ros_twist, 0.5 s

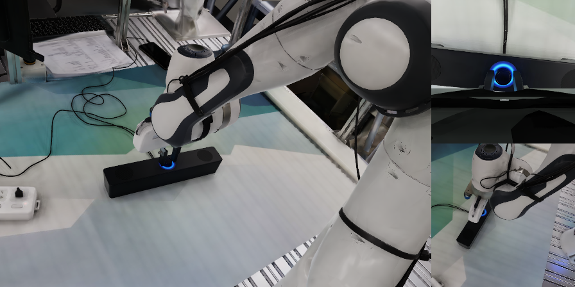R 450 47 74, -1 -1 -100, 1 -100 1, 24. Camera -32 458 771, 47 -56 -68, -55 -79 27

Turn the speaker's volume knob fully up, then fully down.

twist: {linear: {x: 0.001, y: 0.001, z: 0.000}, angular: {x: 0.01, y: 0.03, z: 1.99}}
gripper: {position: 0.019}
